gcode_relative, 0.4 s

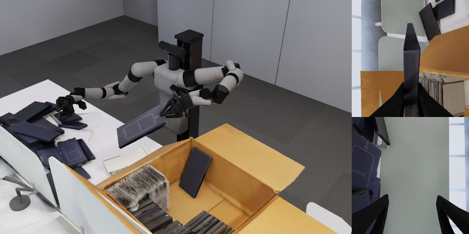R 629 -239 205, 83 55 -11, 12 2 99, 58. L 487 377 422, 71 -53 -47, -52 6 -85, 14. Base. Camera 1356 1270 1263, -60 -57 -56, -69 73 0

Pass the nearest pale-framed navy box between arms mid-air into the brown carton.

T1 G91 G1 X-4.9 Y-47.3 Z-31.5 A-0.8 B-2.9 C-2.2 S60.3
T2 G91 G1 X-29.2 Y50.4 Z7.2 A5.0 B7.3 C4.1 S9.5
